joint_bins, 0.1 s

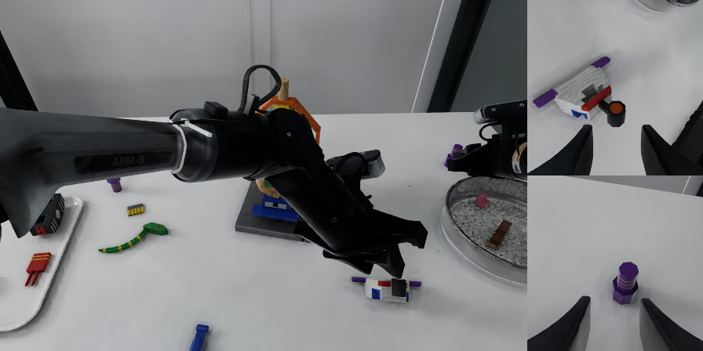R joints -20 124 -71 -68 -26 48, 532 -401 61, 82 10 -56, 14 -99 4, 32. L joints -48 122 -95 -41 45 9, 267 -162 98, -7 -61 -79, -51 -66 55, 34. Camera -2 -21 470, 76 1 -65, 0 -100 -1

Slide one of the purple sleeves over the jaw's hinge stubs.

125 132 123 121 121 131 84 128 128 128 128 128 128 88
